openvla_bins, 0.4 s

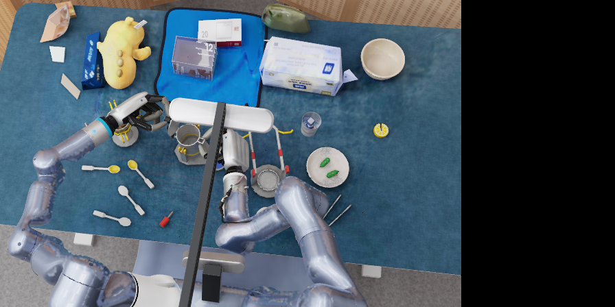R -74 -29 1488, -92 -25 31, 35 -89 31, 14, tips -14 103 112, -32 119 135, -27 82 75, -44 82 67, -61 88 57. L -160 -85 1452, 94 23 -26, 31 -89 34, 15, tips 29 97 108, 58 118 132, 54 83 87, 90 89 99, 80 91 59. Camera 1505, 0 -32 -95

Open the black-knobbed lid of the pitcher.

129 128 129 134 118 129 0 128 128 128 128 128 128 128 128 128 128 128 128 128 128 128 126 127 128 127 132 126 0 128 128 128 128 128 128 128 128 128 128 128 128 128 128 128
